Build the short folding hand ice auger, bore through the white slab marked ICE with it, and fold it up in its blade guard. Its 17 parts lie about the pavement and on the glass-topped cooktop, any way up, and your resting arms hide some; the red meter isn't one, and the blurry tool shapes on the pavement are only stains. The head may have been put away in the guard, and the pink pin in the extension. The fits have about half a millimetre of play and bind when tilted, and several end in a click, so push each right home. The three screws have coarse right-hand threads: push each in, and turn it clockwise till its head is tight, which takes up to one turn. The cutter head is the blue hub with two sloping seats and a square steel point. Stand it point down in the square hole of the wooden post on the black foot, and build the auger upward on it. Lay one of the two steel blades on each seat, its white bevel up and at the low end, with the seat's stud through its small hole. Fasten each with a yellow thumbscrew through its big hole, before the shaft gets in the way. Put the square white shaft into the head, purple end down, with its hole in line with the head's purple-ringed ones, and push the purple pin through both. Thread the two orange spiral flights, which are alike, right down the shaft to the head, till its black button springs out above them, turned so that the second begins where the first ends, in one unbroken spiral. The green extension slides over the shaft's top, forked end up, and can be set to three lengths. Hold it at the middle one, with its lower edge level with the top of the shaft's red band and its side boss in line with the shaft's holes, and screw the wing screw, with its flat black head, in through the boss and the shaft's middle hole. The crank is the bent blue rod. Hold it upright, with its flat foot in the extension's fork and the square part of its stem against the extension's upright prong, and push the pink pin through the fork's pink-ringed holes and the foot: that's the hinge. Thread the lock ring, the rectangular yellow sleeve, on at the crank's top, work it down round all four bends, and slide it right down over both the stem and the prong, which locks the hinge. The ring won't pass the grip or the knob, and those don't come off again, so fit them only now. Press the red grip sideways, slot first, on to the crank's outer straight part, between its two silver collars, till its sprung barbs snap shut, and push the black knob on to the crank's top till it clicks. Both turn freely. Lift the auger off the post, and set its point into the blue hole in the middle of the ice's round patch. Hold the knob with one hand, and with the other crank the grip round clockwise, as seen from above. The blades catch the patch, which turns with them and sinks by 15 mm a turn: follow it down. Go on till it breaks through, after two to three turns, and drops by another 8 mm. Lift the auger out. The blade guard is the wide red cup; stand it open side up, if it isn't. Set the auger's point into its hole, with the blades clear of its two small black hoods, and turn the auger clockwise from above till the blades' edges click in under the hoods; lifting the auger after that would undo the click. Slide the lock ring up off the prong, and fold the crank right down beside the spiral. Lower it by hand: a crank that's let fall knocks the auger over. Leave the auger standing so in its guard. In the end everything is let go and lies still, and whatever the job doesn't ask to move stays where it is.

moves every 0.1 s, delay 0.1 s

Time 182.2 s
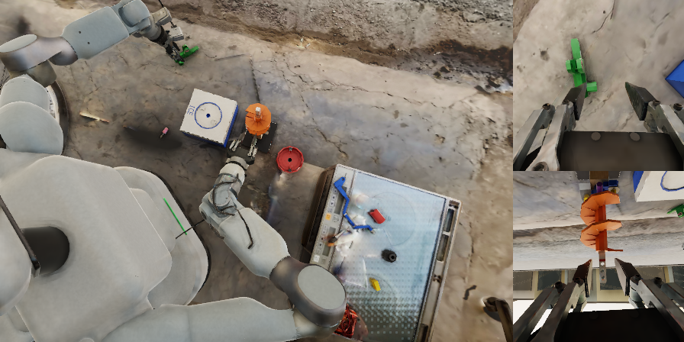C584 R495735311530550581406503533034e531648199 L417792410525597505542494409056e351678342

L482521528500493510500
L492504514501498504500
L496499505
L500499502
